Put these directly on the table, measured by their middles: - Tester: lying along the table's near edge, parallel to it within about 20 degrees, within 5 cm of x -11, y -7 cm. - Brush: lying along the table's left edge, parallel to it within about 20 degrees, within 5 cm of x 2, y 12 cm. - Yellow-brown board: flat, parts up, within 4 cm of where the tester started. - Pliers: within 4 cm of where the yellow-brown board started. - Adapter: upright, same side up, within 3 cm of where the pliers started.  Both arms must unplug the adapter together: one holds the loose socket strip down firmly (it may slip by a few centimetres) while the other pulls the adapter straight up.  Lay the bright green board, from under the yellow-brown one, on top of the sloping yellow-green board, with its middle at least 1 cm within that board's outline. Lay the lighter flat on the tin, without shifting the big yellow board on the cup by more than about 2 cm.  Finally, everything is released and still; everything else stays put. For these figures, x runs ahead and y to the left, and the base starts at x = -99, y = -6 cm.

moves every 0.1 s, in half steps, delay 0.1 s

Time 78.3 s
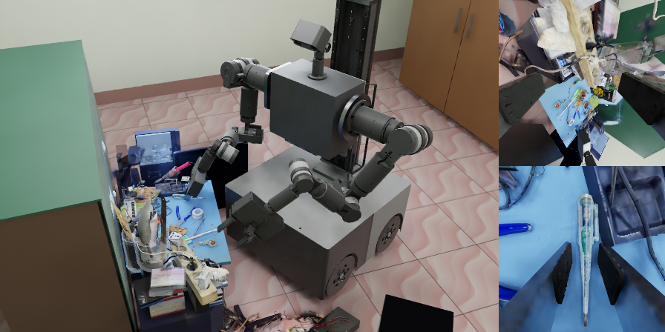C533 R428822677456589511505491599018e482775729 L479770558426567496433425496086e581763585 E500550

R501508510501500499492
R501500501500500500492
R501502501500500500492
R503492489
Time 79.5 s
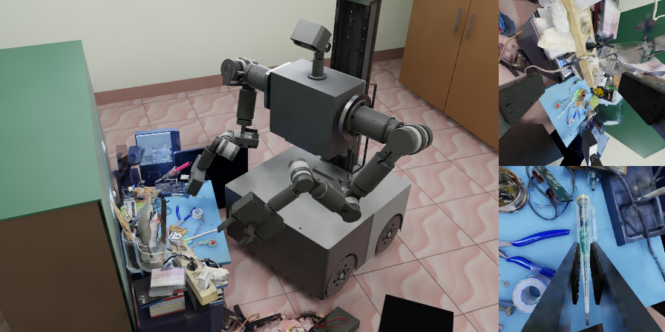C533 R429813667457590510505491599009e477773717 L479770558426567496433425496086e581763585 E500550

hold
R518502490501522499492
R537500478501544499492
R551498464500560500492
R561498457500570500492e514464400
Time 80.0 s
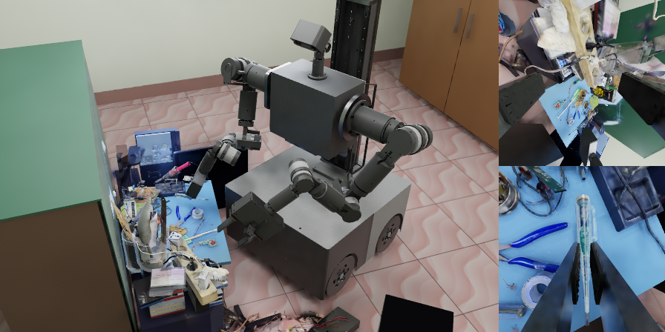C533 R434813665461589521528490595009e479770708 L479770558426567496433425496086e581763585 E500550

R564498454500572500492e499456405
R561496454500572500492
R563494452500572500492
R563496455501572499492
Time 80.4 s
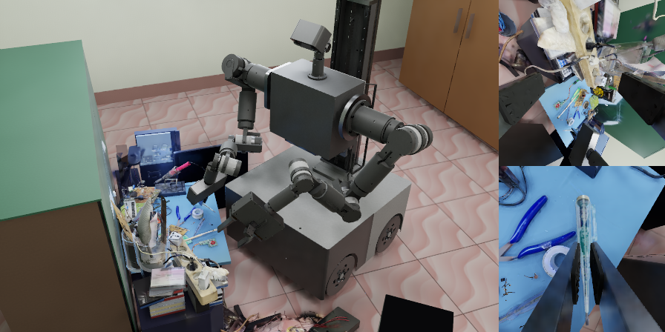C533 R448813656479590539576490564009e479761690 L479770558426567496433425496086e581763585 E500550

R550514462501560499492
R543532469500548497492
R521534482500526500492
R507532493499506499492
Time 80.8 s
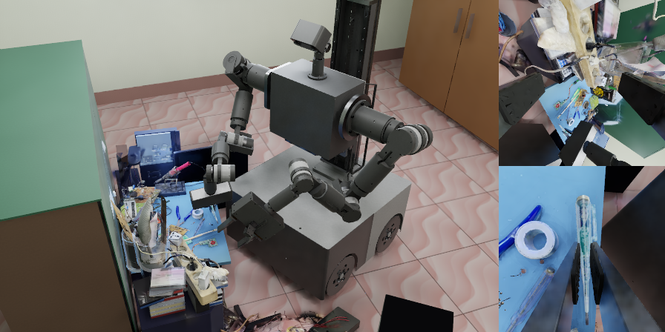C533 R458817649497589545596489527009e471753681 L479770558426567496433425496086e581763585 E500550

R503524497
R501516499e483496503
R500510500e480496503
R499508501
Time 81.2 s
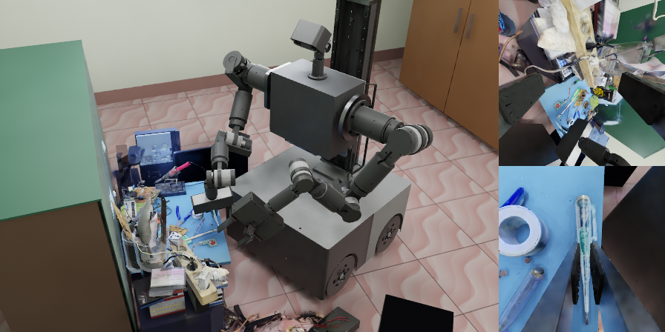C533 R459821649499589545596489525009e469752680 L479770558426567496433425496086e581763585 E500550

R500506500500500500514
R501502499500500500514
R501502499500500500505e487498501
Re486498503
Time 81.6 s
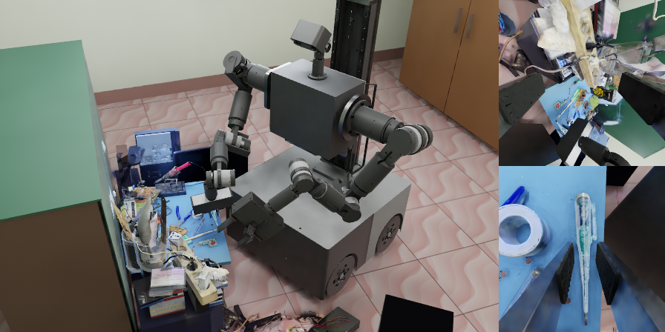C533 R459822648498589545596489526022e468751680 L479770558426567496433425496086e581763585 E500550

hold
hold
hold
hold
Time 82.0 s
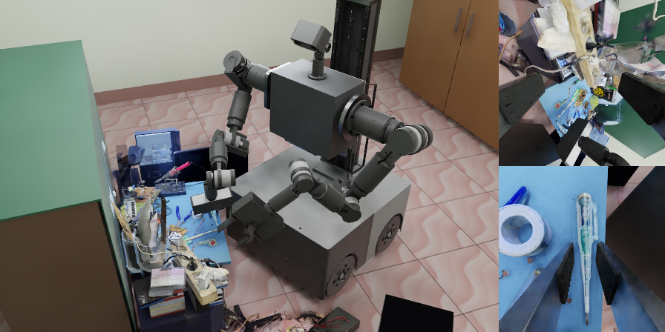C533 R459822648498589545596489526022e467751680 L479770558426567496433425496086e581763585 E500550

hold
hold
hold
hold
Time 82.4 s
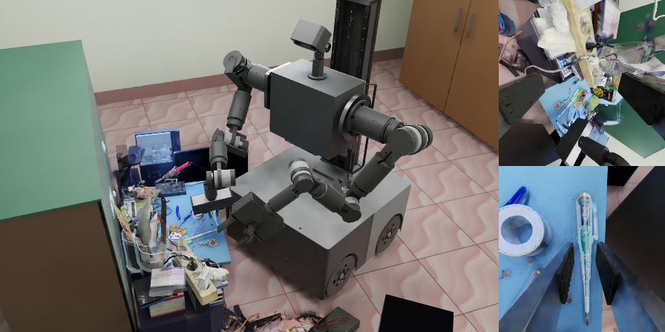C533 R459822648498589545596489525022e467751680 L479770558426567496433425496086e581763585 E500550

R500472500
R500446500
R483442489499476496500
R468446476496450493500
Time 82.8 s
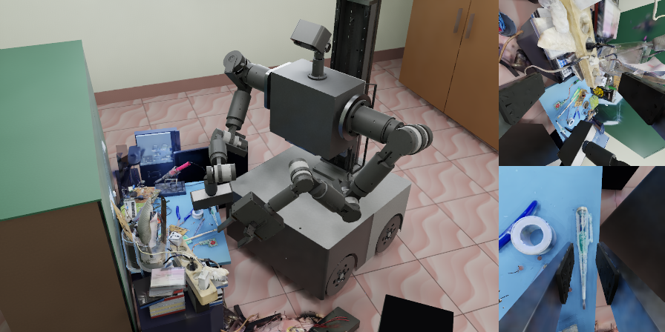C533 R458815648497590544595488530022e465750680 L479770558426567496433425496086e581763585 E500550

R459468467494438491540e465474493
R456490464496432490540e463476497
R454496464496430490525
R455496463494432489508
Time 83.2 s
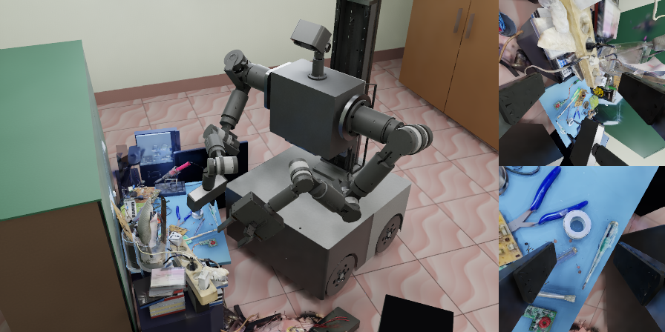C533 R450809641484592537568484571065e459745679 L479770558426567496433425496086e581763585 E500550

R456496464494432489500
R456496464496432490500
R454496464496432490500
R455496463493432490500
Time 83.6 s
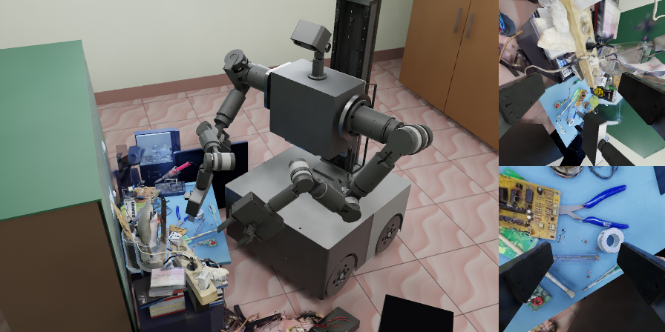C533 R441808632476595522520483596070e452743682 L479770558426567496433425496086e581763585 E500550

R456496464494432489500
R455496466496432490500
R455496463494432489500
R456498464494432489500
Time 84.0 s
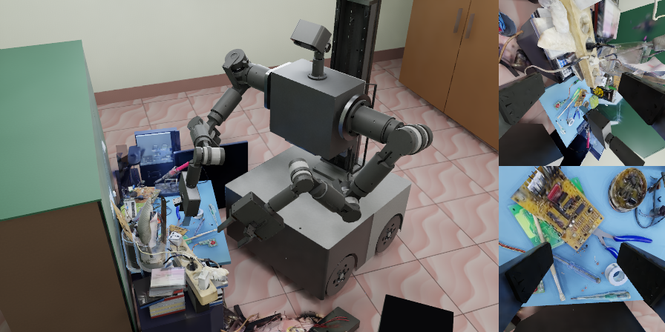C533 R432807624478597505466488593070e443740687 L479770558426567496433425496086e581763585 E500550

R456496464494432489500e480496517
R458496463494432489500e489496508
R465496467494442489500
R468496473496450490500
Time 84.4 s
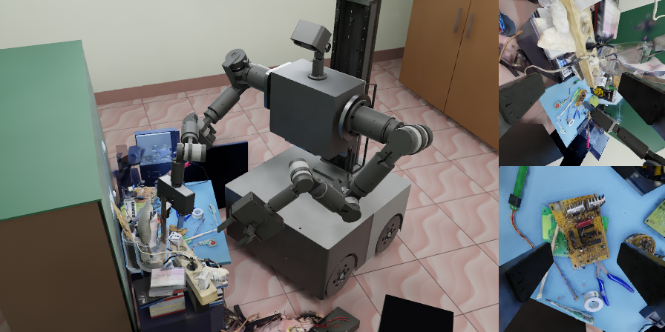C533 R423806616487599492422495563070e439738689 L479770558426567496433425496086e581763585 E500550

R476496481497464494500
R487498487497480497500
R494500494499490499500
hold
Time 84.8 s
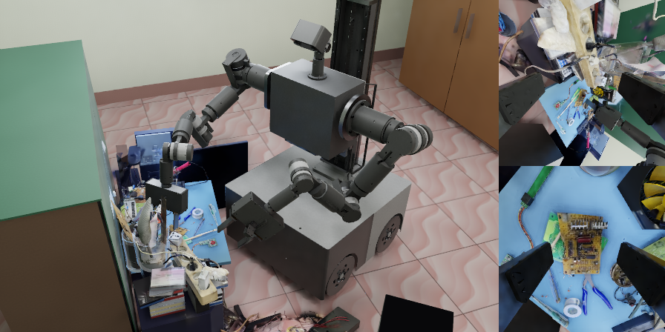C533 R418806613493599487410499543070e437734688 L479770558426567496433425496086e581763585 E500550

hold
hold
R500520494500500500466
R500540489500498500466
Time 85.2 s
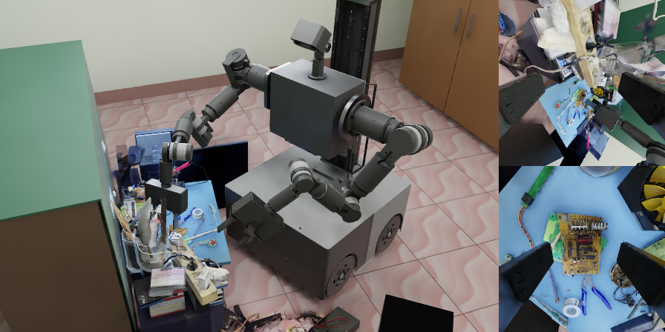C533 R418806612494599487409500542059e437734688 L479770558426567496433425496086e581763585 E500550

R500544492500498500488
R501542496
R501532499
R500522500
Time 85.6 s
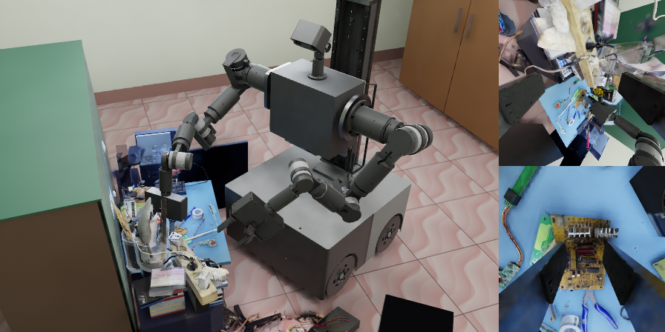C533 R418814611494599486409500542038e440736686 L479770558426567496433425496086e581763585 E500550

R500516500
R501512501
R500508500
R500506500
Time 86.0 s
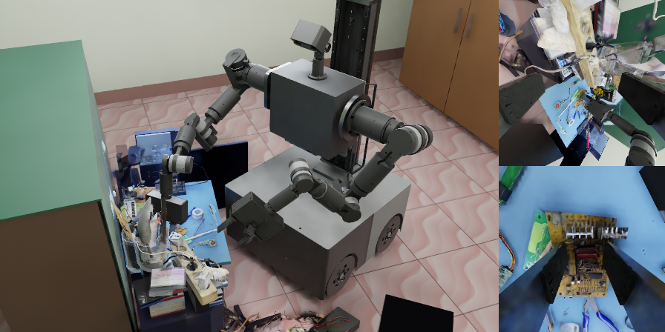C533 R418817611494599486409501542037e441737686 L479770558426567496433425496086e581763585 E500550

R500504500501500499463
R500502500501500499463
R501500499500498500479
R500500500500500500479
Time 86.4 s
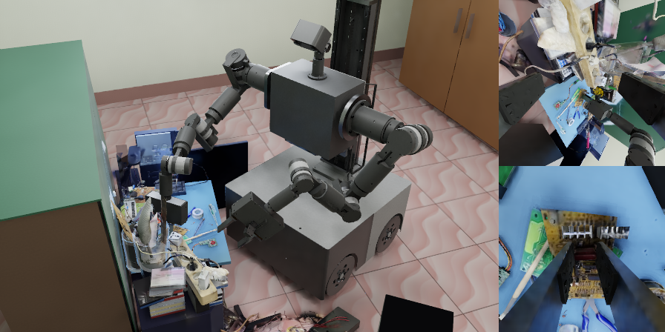C533 R418818611495599487409501542022e442736685 L479770558426567496433425496086e581763585 E500550

R499502501500500500479
R500480500
R501458499
R499454501
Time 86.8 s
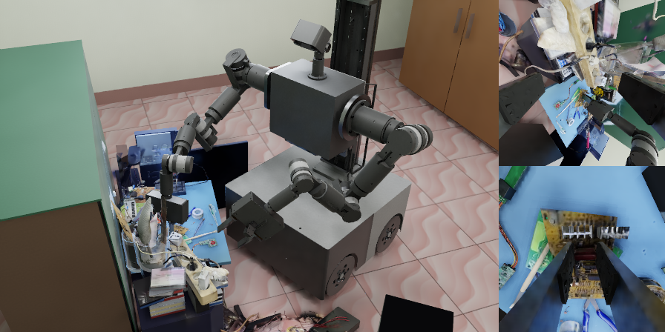C533 R419815610495599487409501541022e441736685 L479770558426567496433425496086e581763585 E500550

R499456501
R499476499
R499496499
hold
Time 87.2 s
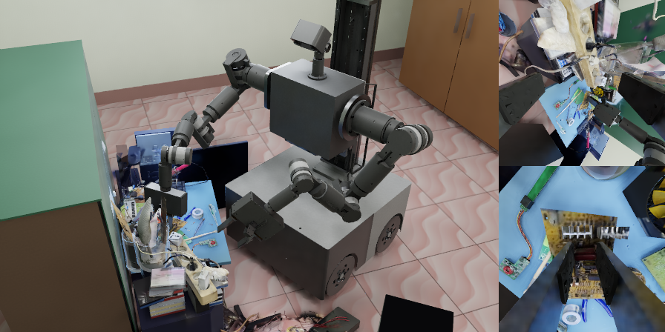C533 R418808610494599487409500541022e438734687 L479770558426567496433425496086e581763585 E500550

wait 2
R505502531501504501490
R512502561501508501490
R516506594500510500490
R524506616500512500490
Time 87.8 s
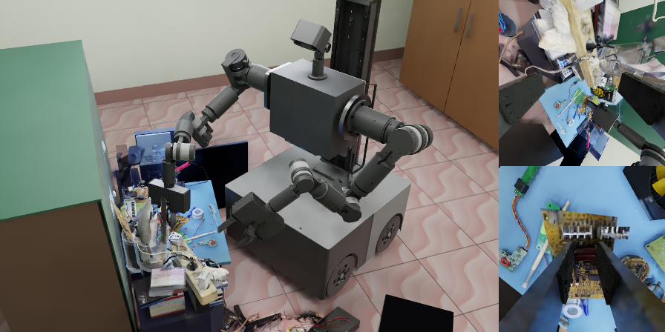C533 R421808618494599487410500544021e435738695 L480770557426567496433425496086e581763585 E500550

R525508626500514500490
R522508629500516500490
R524508630501516501490
R525508629501514501490e517536615
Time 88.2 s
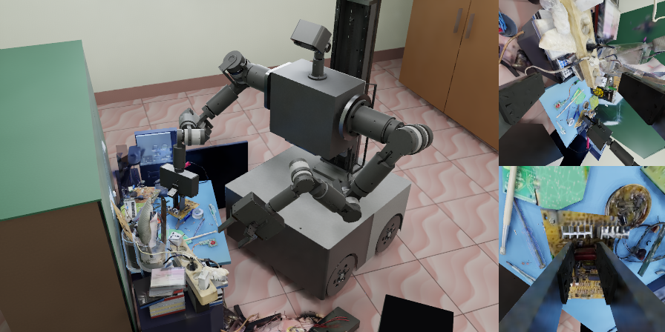C533 R426809645492599488416500554021e432748720 L480770557426567496433425496086e581763585 E500550

R523510612500512500490e523528601
R517510595500512500490
R512526567501508499490
R508540543
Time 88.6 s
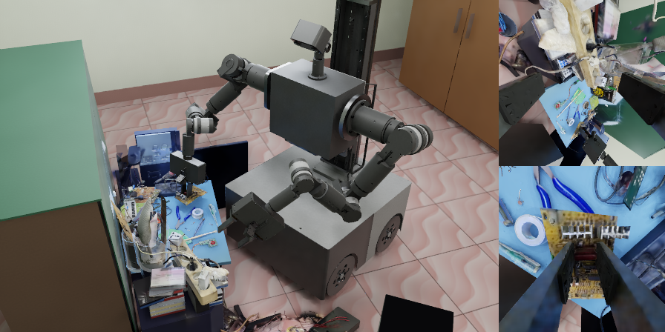C533 R431811667491599489421500562021e435753740 L480770557426567496433425496086e581763585 E500550

R504538521500502500490
R501532507e520516509
R501522501e517516500
R501516499
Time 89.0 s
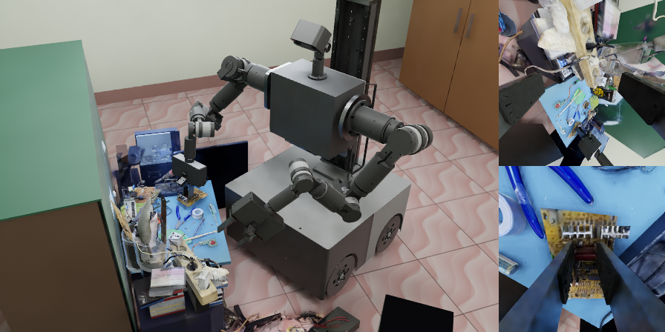C533 R431818672491599489423500563021e439755747 L479770558426567496433425496086e581763585 E500550

R500510500
R500506500
R500504500500500500515
R500502500500500500515
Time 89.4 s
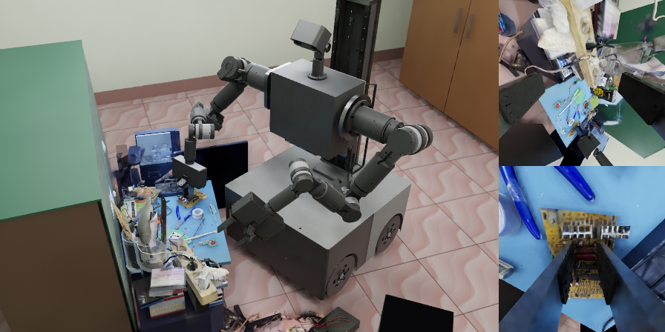C533 R431820672491599489423500564025e440756747 L479770558426567496433425496086e581763585 E500550

R501502499500500500508
hold
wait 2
R500476500
R500450500
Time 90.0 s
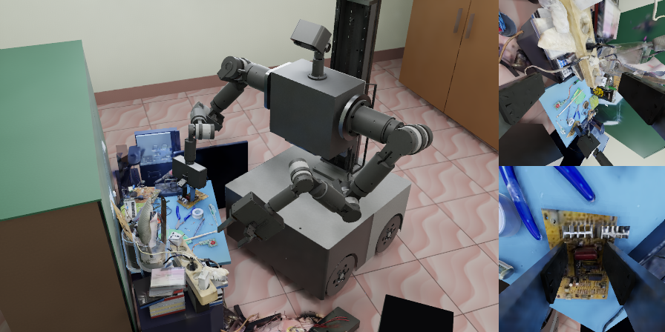C533 R431820672491599489423500564037e440756747 L479770558426567496433425496086e581763585 E500550

R512444469499506501500
R523446438497514503500
R535468407496518504513
R542494391497522506513e535526379
